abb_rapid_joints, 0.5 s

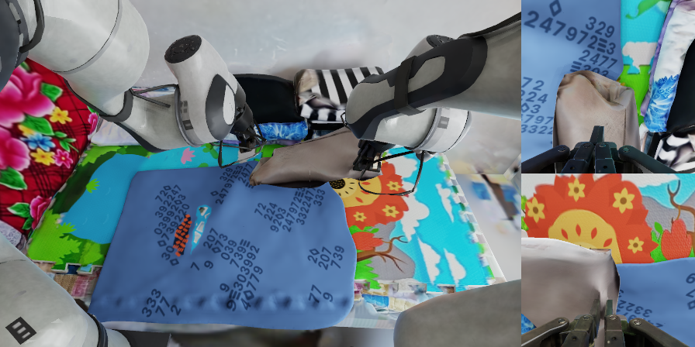R joints 15 -17 -7 -157 12 152 89, 437 -233 191, 19 15 -97, -98 4 -18, 9. L joints -29 1 -3 -144 -33 172 -95, 498 24 196, 36 -30 -88, 93 13 34, 0. Camera -141 -28 772, 68 4 -74, 6 -100 1
T_ROB_R: MoveAbsJ [14.6,-16.7,-7.2,-157.3,12.0,152.4,88.7], vmax, fine, tool0;
T_ROB_R: g_MoveTo 9.1;
T_ROB_L: MoveAbsJ [-29.3,1.4,-2.9,-143.7,-33.2,172.1,-94.6], vmax, fine, tool0;
T_ROB_L: g_MoveTo 0.0;

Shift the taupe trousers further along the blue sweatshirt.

T_ROB_R: MoveAbsJ [19.1,-15.2,-8.4,-163.5,19.0,159.8,84.3], vmax, fine, tool0;
T_ROB_R: g_MoveTo 0.3;
T_ROB_L: MoveAbsJ [-33.5,1.8,-7.0,-149.6,-60.5,177.0,-73.9], vmax, fine, tool0;
